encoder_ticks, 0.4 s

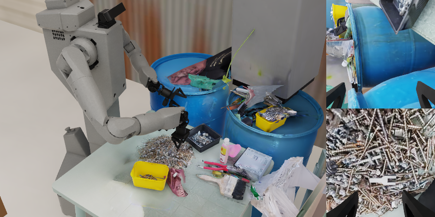R joints -54 -31 85 88 35 14 76, 524 -24 54, 0 0 -100, 26 97 0, 56. L joints -18 55 -28 -125 -46 44 5, 444 252 163, 93 0 -37, -37 1 -93, 89. Camera 949 -1442 1317, -29 77 -56, 94 35 0
1431,1698,3012,3053,2444,2209,2908,56,1841,2675,1726,621,1530,2545,2104,89

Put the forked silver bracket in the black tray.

1439,1699,3016,3051,2453,2209,2895,57,1841,2675,1726,621,1530,2545,2104,89
